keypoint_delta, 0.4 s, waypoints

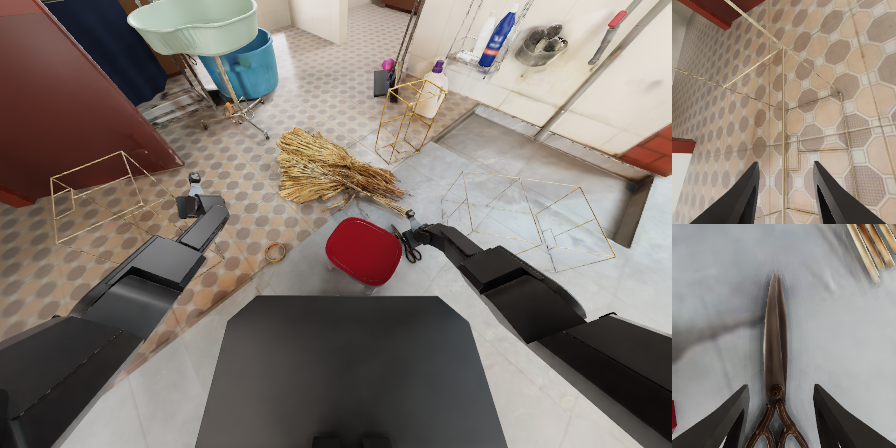R 300 725 352, -17 91 38, 90 -1 43, 45. L -510 532 364, -81 53 25, 58 66 48, 39. Base. Camera 773, -1 87 50, 100 1 0

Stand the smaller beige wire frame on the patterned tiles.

R501525499496500496505500500 L457544513487493490490477492 B500500500
